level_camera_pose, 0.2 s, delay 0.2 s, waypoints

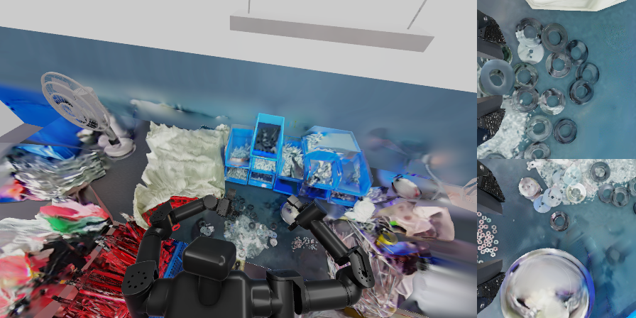R 370 1075 424, -11 99 13, 77 0 63, 58. L -7 1174 536, 19 94 28, 94 -9 -33, 45. Camera 1234, 2 75 66, 100 -3 0
R593769356489599513577500563058 L498794384519594528594491467045

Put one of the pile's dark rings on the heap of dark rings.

R592769356489598513577500564057 L514799394525589538594488467039
